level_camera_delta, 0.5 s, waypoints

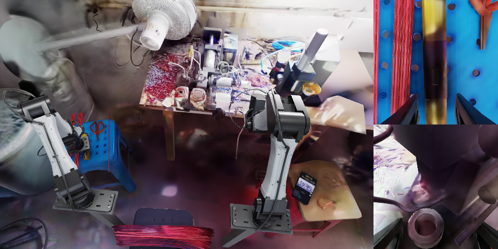R 412 823 648, 66 40 64, 70 -2 -72, 74. L -508 1064 554, -9 95 31, 96 0 28, 38. Camera 838, 2 83 56, 100 -3 0

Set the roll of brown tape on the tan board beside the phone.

R500503499500501501501 L499453503500499500499
